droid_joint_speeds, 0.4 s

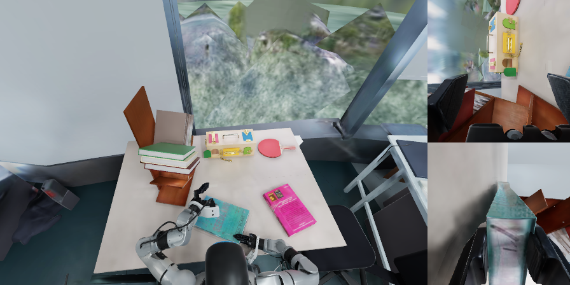R joints -19 -64 49 0 -59 -34 -39, 210 -64 43, 31 94 -11, 4 11 99, 30. L joints -79 66 -36 -45 -9 63 -39, 330 49 277, 80 -47 -36, -42 -1 -91, 83. Camera -43 20 1044, 65 0 -76, -4 -100 -3

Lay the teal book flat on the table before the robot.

[0.00, 0.00, 0.00, 0.00, 0.00, 0.00, 0.00, 0.48, -1.10, -0.09, -0.86, 0.25, 0.44, 0.07, -0.47, 0.00]
